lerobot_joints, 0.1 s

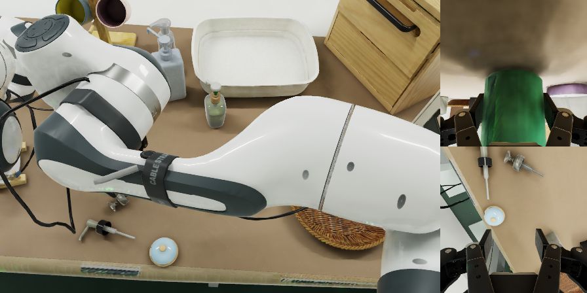R joints 36 21 30 -81 -11 91 -2, 301 156 215, -5 -14 -99, 94 -35 1, 58. L joints -5 37 9 -92 -63 102 -51, 664 251 34, -3 -83 -55, 100 -4 0, 70. Camera -3 1 851, 52 -1 -86, 4 -100 4
{"right_j1.pos": 35.9, "right_j2.pos": 21.4, "right_j3.pos": 30.1, "right_j4.pos": -80.9, "right_j5.pos": -10.5, "right_j6.pos": 91.0, "right_j7.pos": -2.4, "right_grip.pos": 66, "left_j1.pos": -4.7, "left_j2.pos": 37.5, "left_j3.pos": 9.1, "left_j4.pos": -92.1, "left_j5.pos": -63.4, "left_j6.pos": 102.0, "left_j7.pos": -51.2, "left_grip.pos": 80}

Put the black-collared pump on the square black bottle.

{"right_j1.pos": 36.5, "right_j2.pos": 23.0, "right_j3.pos": 30.2, "right_j4.pos": -77.6, "right_j5.pos": -11.3, "right_j6.pos": 87.8, "right_j7.pos": -4.5, "right_grip.pos": 67, "left_j1.pos": -4.2, "left_j2.pos": 39.0, "left_j3.pos": 8.8, "left_j4.pos": -90.5, "left_j5.pos": -64.5, "left_j6.pos": 101.7, "left_j7.pos": -51.9, "left_grip.pos": 34}
